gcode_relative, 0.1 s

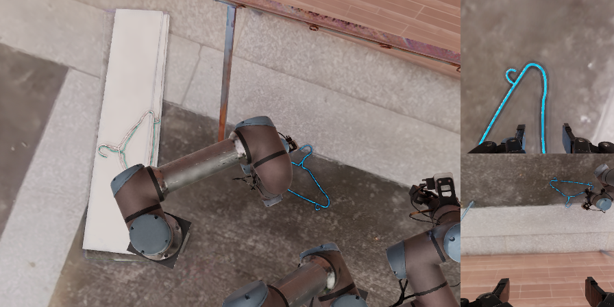R 373 -365 1038, 46 1 -89, 0 100 1, 88. L 460 36 80, -1 -2 -100, 94 35 -1, 46. Camera 54 78 2508, 15 6 -99, 37 -93 0

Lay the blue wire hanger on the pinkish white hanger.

T2 G91 G1 X-0.1 Y-0.3 Z-10.2 A0.0 B0.0 C0.1 S34.9
